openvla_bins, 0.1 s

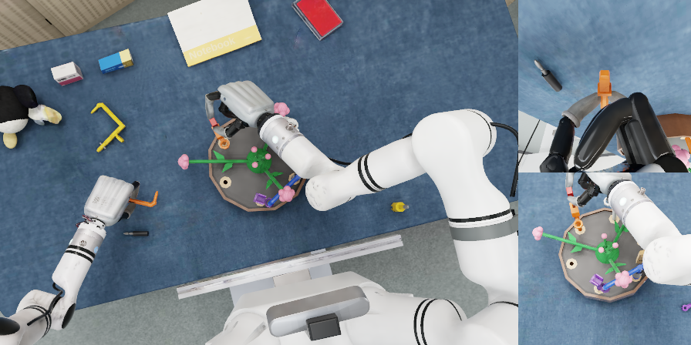R -95 -103 805, -78 43 45, -44 -89 8, 15, tips -20 103 112, -37 117 136, -30 83 79, -44 83 63, -60 81 54. L -310 71 955, 45 18 87, 22 -97 9, 8, tips 14 101 114, 41 112 136, 32 81 77, 43 81 61, 56 86 48. Camera 1008, 0 -10 -99

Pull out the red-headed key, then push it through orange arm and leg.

137 127 122 128 128 127 0 128 128 128 128 128 128 128 128 128 128 128 128 128 128 128 130 123 126 122 136 119 0 128 128 128 128 128 128 128 128 128 128 128 128 128 128 128
